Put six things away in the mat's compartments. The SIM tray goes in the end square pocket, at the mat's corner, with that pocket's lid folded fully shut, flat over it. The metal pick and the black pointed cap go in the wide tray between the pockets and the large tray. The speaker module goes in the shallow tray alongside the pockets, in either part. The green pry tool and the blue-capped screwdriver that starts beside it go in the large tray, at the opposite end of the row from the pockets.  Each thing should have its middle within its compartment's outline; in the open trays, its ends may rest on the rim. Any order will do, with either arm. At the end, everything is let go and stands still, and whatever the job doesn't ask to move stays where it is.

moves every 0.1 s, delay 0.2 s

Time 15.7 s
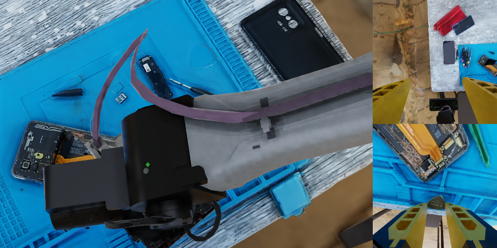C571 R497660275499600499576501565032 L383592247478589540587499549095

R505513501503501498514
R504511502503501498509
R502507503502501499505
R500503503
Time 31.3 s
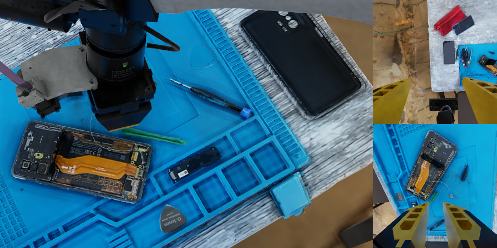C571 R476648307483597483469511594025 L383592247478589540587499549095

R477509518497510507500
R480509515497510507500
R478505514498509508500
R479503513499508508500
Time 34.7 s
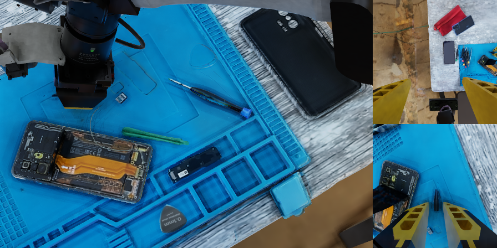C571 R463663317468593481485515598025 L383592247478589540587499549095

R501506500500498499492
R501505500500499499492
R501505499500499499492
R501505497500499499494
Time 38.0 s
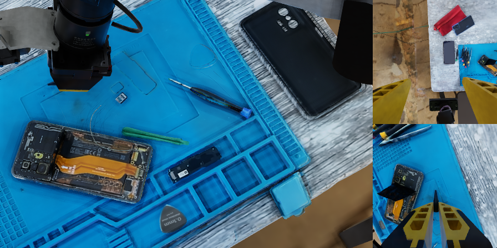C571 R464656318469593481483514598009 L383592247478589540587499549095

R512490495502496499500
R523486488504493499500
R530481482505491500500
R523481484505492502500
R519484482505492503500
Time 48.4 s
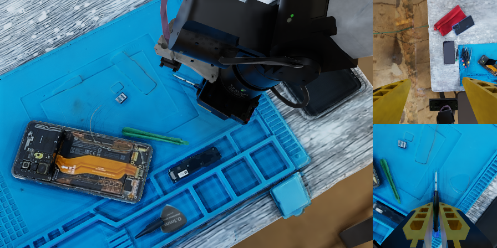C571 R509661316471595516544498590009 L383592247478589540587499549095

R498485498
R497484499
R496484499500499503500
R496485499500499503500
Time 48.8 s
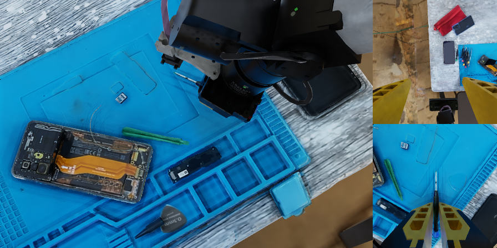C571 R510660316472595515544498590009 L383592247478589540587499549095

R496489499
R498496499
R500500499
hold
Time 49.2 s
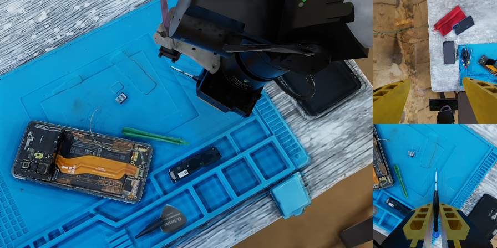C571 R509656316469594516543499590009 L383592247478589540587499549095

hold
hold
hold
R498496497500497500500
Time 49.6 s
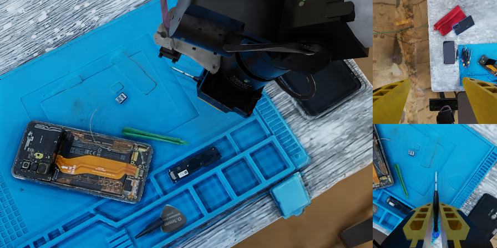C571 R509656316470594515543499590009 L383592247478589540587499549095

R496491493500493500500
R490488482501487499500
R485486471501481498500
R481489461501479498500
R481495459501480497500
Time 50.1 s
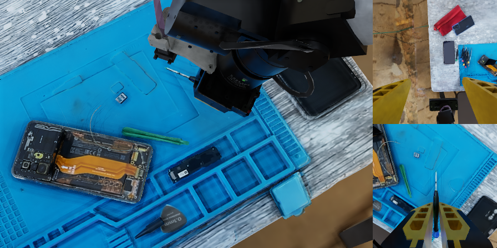C571 R506652313468594514534498594009 L383592247478589540587499549095

R485503463501483495500
R484509465501484494500
R482510465501485494500
R480509464501486495500
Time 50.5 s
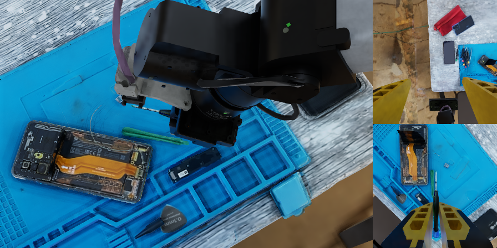C571 R498647300465593508515497599009 L383592247478589540587499549095

R478510464501486496500
R477511464501486496500
R477512467501486496500
R475514467501486496500
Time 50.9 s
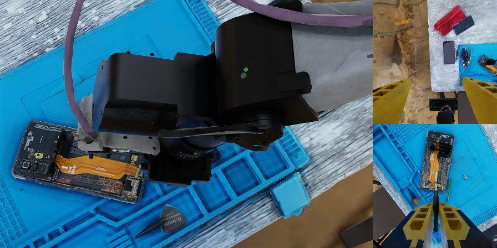C571 R489646289464593504500496600009 L383592247478589540587499549095

R475515467501486496500
R475516468502486496500
R474518469502484496500
R473520470502483496500
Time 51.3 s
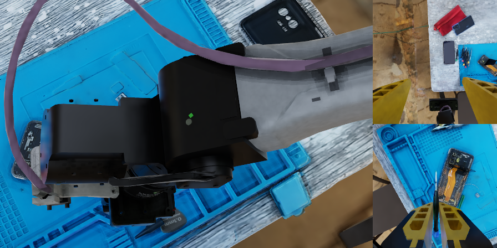C571 R479647279463593500485494599009 L383592247478589540587499549095

R476521473502484496500
R478525475502482496500
R482527477502481496500
R486526480502483496500
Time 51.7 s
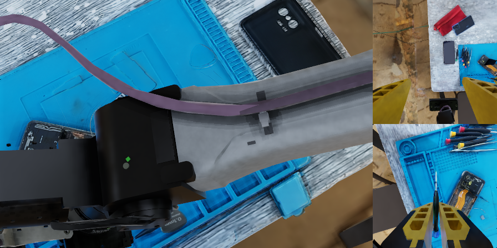C571 R468648270462593496470492595009 L383592247478589540587499549095

R493530485502486496500
R498530488502488496500
R499531490501490496500
R498528491501492497500
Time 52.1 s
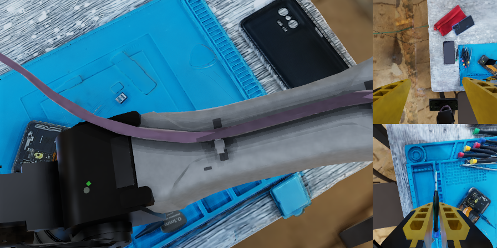C571 R463652267464593492457491590009 L383592247478589540587499549095

R498526492500495498500
R499524493500497498500
R499524493
R500527494
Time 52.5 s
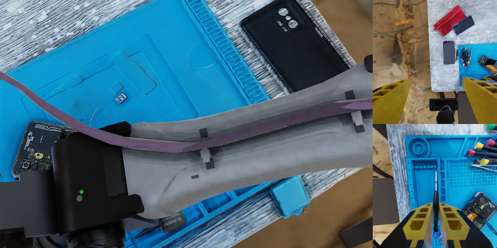C571 R462655266465593491452490587009 L383592247478589540587499549095

R502530494499498497500
R503530494499498497500
R504529495500499496500
R504525495500499496500
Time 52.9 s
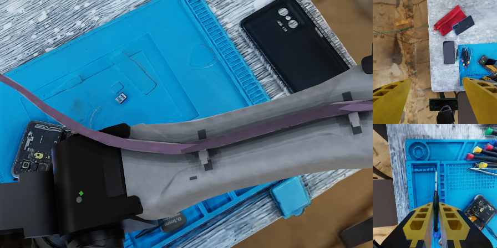C571 R462657266464593491452490587009 L383592247478589540587499549095

R503523495500499497500
R503522495500499497500
R503522495500499497514
R504521496500499496510
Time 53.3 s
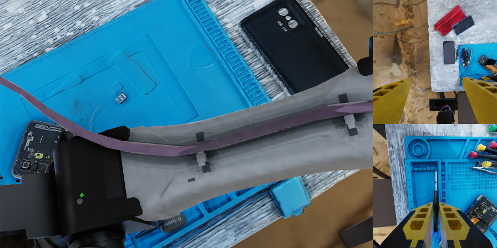C571 R461658265464593490452490587009 L383592247478589540587499549095

R504516497500499497505
R503507499
R502504501
R503504501
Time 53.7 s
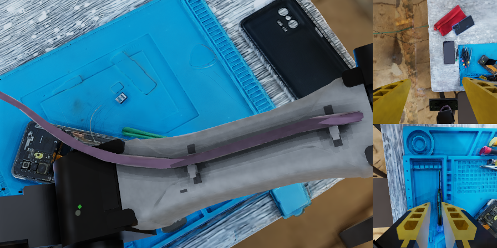C571 R462662264465593490451491586019 L383592247478589540587499549095

R503504501
R504504502
R504503502
R504503502
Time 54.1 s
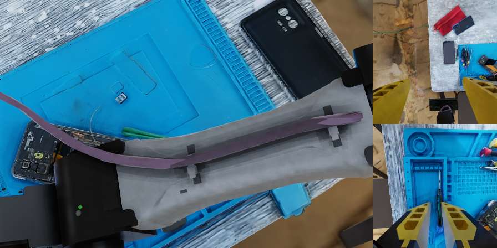C571 R462662264465593489450491586019 L383592247478589540587499549095

R504503502
R504503502
R504503502
R504503502
R504503502
R504503502
R504503502
R504503502
R504503502
R504503502
R505493503500502497500
R506482505500503497500
R514473514498510494500
R521465523496517493500
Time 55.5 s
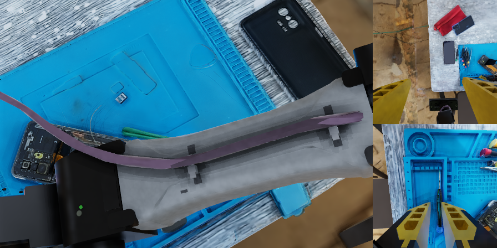C571 R462662264465593490450491586019 L383592247478589540587499549095

R525462530495521494505
R529459538495522495505
R526456539495521498500
R524459539496520501500
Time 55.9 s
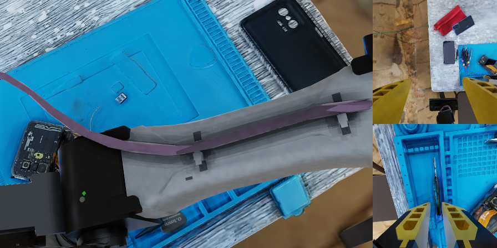C571 R471661270477597492462499593023 L383592247478589540587499549095

R523464536496519502500
R524468535496518502500
R511470524497514504500
R509472525498514505500
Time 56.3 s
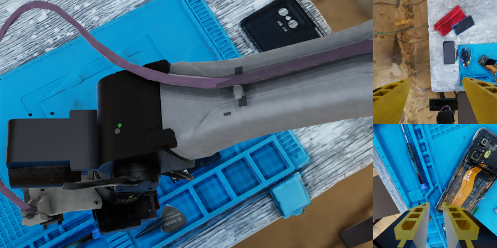C571 R483658282483598494480503598023 L383592247478589540587499549095

R511475527498515505500
R517478531498516503500
R509475527498514505500
R504477524499514506500
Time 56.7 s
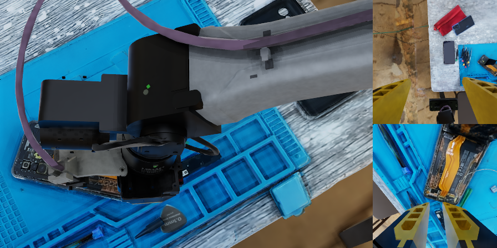C571 R490659290487599494492505600023 L383592247478589540587499549095

R502480518499513506500
R503483517499513505500
R501482515499511506500
R499480515500511506500
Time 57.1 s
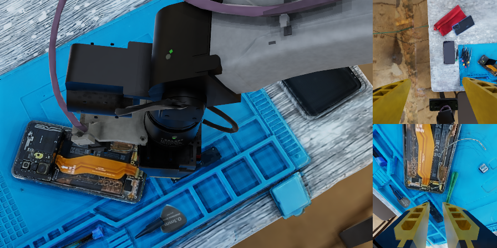C571 R495660296489599495504505600023 L383592247478589540587499549095

R495477512500508507500
R492478509500507507500
R492480508500507507500
R494483509501507507500
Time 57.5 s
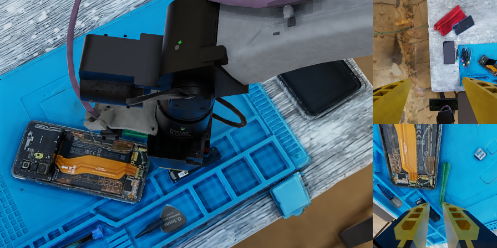C571 R497661298490599495511506599023 L383592247478589540587499549095

R494484509501507506500
R493484509501507506500
R491480509501506507500
R491480508501505507500
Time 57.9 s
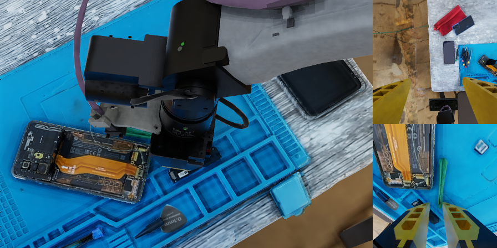C571 R498663299490599495515506599023 L383592247478589540587499549095

R492479507501504506500
R492479507501504506500
R492479507501503506500
R492479507501503506500
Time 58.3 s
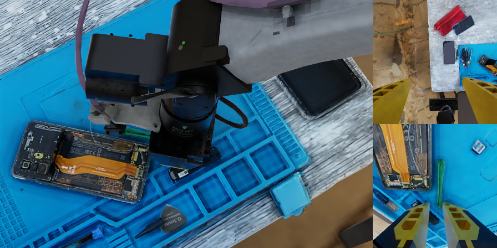C571 R498664299490599495516507598023 L383592247478589540587499549095

R492480506501503506500
R493484504501502505500
R494490502501501503500
R495496501
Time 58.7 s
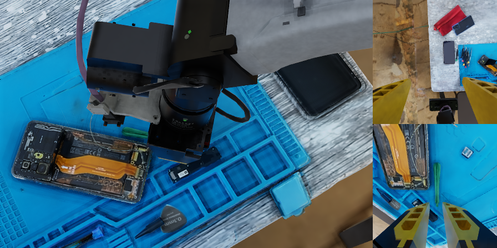C571 R497659301486599496519507598023 L383592247478589540587499549095

R497499501
hold
hold
hold
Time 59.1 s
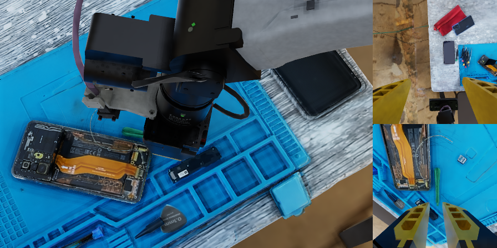C571 R496658301484599496519507598023 L383592247478589540587499549095

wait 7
R500508500
R500514501
R500519501
R500524501
R503526501
R504526501
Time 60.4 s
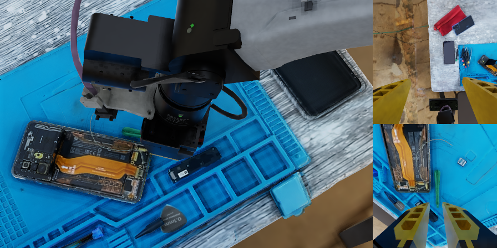C571 R495659301482598496519507598023 L383592247478589540587499549095

R504520501
R503515501
R504512501
R505511500
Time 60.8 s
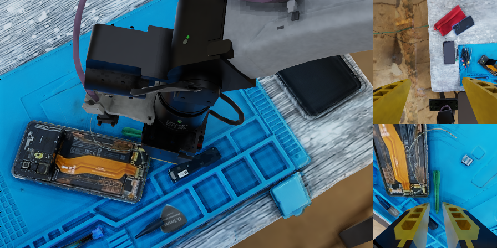C571 R495663301483598496519507598023 L383592247478589540587499549095

R505512500500500498495
R506512500500500498495
R505510500500500498492
R503507500500500499492
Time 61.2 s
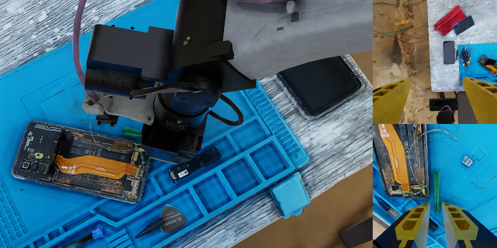C571 R495664301483598496519507598019 L383592247478589540587499549095

R503507500500500499493
R503507499499499499495
R503496497499499499495
R503486496
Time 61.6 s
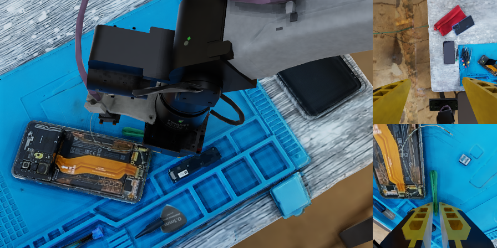C571 R495664302483599498520505598008 L383592247478589540587499549095

R503477496498499499495
R502468496499499499495
R499469496499499501495
R497473496499499502506
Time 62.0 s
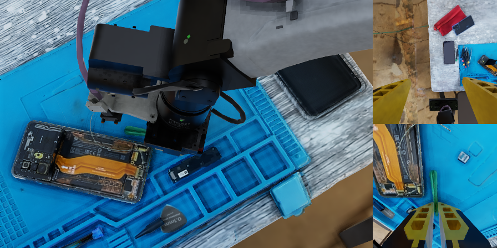C571 R497663302486599498520505598007 L383592247478589540587499549095

R498478496
R498479497499499503500
R496479497499499504500
R495479497499499505500
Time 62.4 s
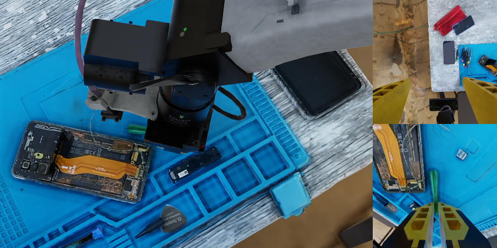C571 R497662302488599497520505598008 L383592247478589540587499549095

R494480497499499505500
R495484498499499504500
R497492498
hold
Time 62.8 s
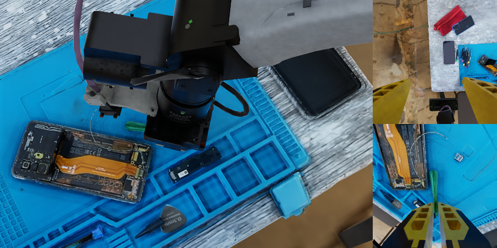C571 R496656302484599497520506598008 L383592247478589540587499549095

R502504499
R502503500
R501503500
R501503500
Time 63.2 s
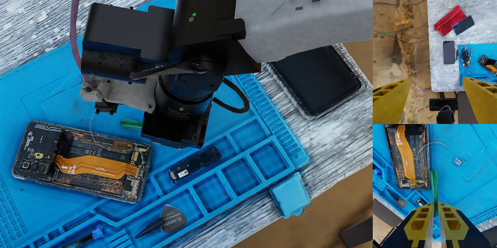C571 R496655302483599496519507598008 L383592247478589540587499549095

R501503500
R501503500
R501503500
R501503500
R501503500
R499497497500496499500
R497491493500492500500
R488486482500486501500
R480484470500482502500
R480488468499482501500
R482498464499483499500
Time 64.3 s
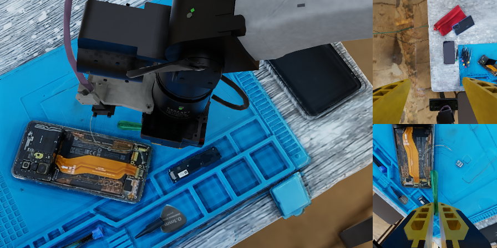C571 R493651299481598495509506599008 L383592247478589540587499549095

R484504465499484498500
R480505463500484498500
R485504470499487499500
R484504469499487500500
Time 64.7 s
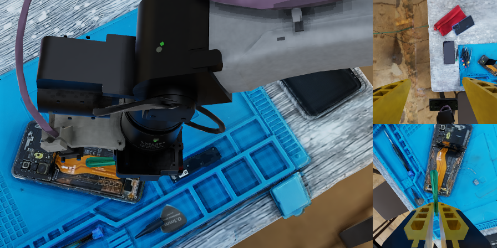C571 R486649287481598492492507599007 L383592247478589540587499549095

R484507468500487499500
R477508463500485500500
R483509468500487500500
R486514468499486499500
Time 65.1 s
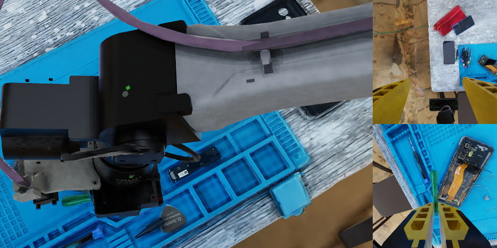C571 R478648278480597489478507597007 L383592247478589540587499549095

R487515471500485500500
R482516471500484501500
R490515477500488500500
R494518482499489499500
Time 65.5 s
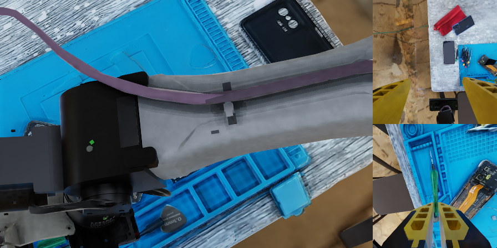C571 R473651269480597486464506593007 L383592247478589540587499549095

R497520488499490499500
R494521490499491500500
R494520490499492501500
R494518491499494502500
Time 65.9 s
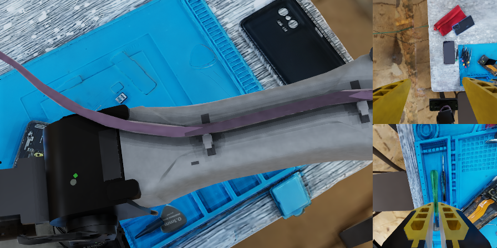C571 R472655265482597484455507589007 L383592247478589540587499549095

R495516492499496502500
R497518493
R498518493
R498518494
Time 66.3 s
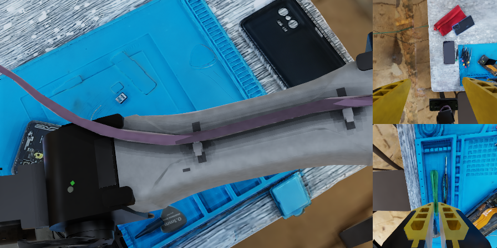C571 R471658264482597483452506587007 L383592247478589540587499549095

R499519494
R499516494
R499513494
R499512494
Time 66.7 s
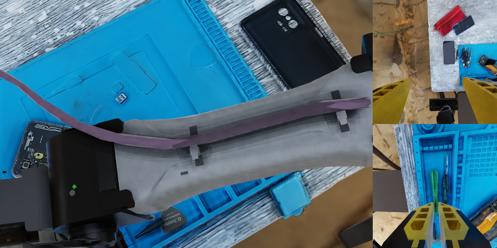C571 R471660264481597483451506587007 L383592247478589540587499549095

R500512494
R500512494500499498514
R501512494500499498509
R501511495
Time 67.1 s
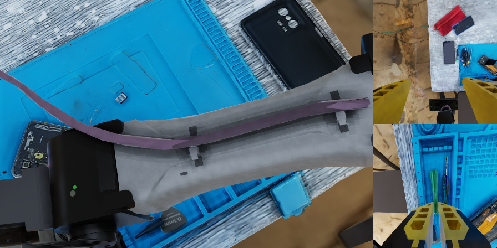C571 R470660264480597483451505587012 L383592247478589540587499549095

R499505497
R498500499
R498499499
R498499499
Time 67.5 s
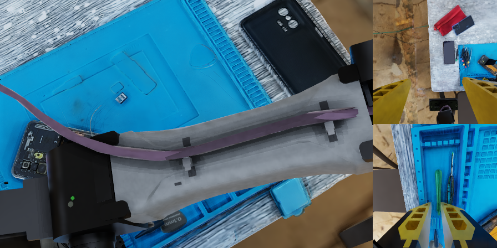C571 R471663263482597483451506587017 L383592247478589540587499549095

hold
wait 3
R501488501
R502477502
R511472513501498500500
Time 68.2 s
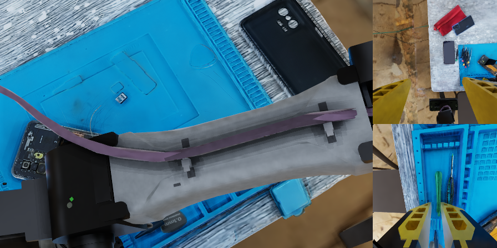C571 R470663263482597483450506587017 L383592247478589540587499549095

R521472524502495499500
R530471533503494498500
R529467541503494500506
R525466546503494502506
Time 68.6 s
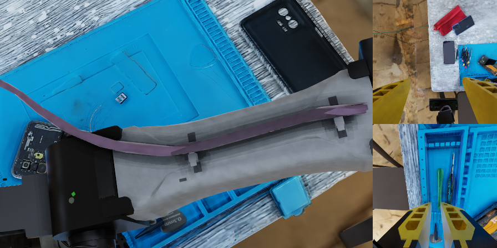C571 R475660265486598483447507585017 L383592247478589540587499549095

R525471547503494503500
R519479533503494502500
R515484533502494502500
R511486538503494502500
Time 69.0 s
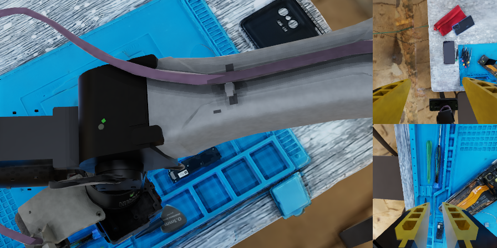C571 R481654279486598485444505583022 L383592247478589540587499549095

R514487545503493501500
R512485537502495502500
R509485538502495502500
R506487538502494501500
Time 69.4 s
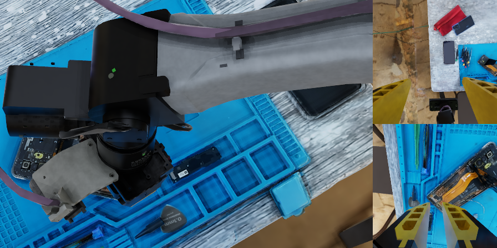C571 R482655290487598486440503580022 L383592247478589540587499549095

R503489542503493501500
R502490533502494501500
R501501534502495499500
R501510530502494496500
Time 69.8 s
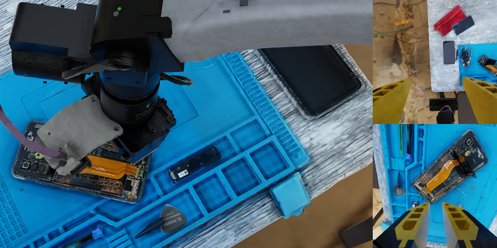C571 R481651301483598487437499577022 L383592247478589540587499549095

R500514528502494495500
R502511525502495496500
R505507524502496496500
R506502518502497497500
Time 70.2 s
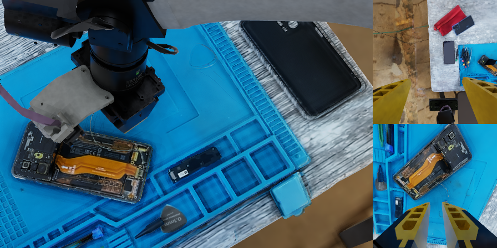C571 R478655308485598488433499574022 L383592247478589540587499549095

R505504515502497497500
R507507512502498496500
R507509512502498496500
R507509513502499496500
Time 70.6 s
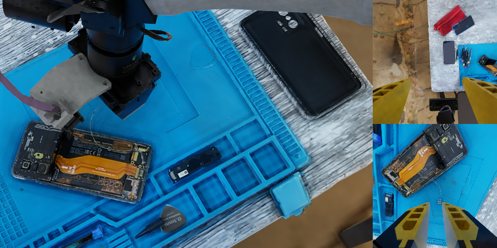C571 R477656311485598488430498572022 L383592247478589540587499549095

R506508514502499497500
R505507514502499497500
R505505513502500498500
R506504511
